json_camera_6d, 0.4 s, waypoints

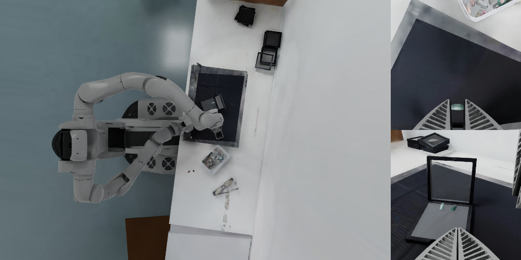R 52 -98 1977, 76 -43 49, 48 88 2, 0. L 110 -39 1921, 7 3 100, -94 33 5, 17. Camera 2003, 0 3 -100
{"right": {"position": [0.052, -0.098, 1.977], "rotation": [0.435, -0.217, -0.874, 0.481, 0.876, 0.022], "gripper": 0.000}, "left": {"position": [0.110, -0.039, 1.921], "rotation": [0.332, 0.942, -0.054, -0.941, 0.335, 0.051], "gripper": 0.017}}

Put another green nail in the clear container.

{"right": {"position": [0.052, -0.098, 1.977], "rotation": [0.436, -0.217, -0.874, 0.481, 0.876, 0.022], "gripper": 0.000}, "left": {"position": [0.101, 0.126, 1.919], "rotation": [0.310, 0.936, -0.167, -0.938, 0.330, 0.103], "gripper": 0.014}}
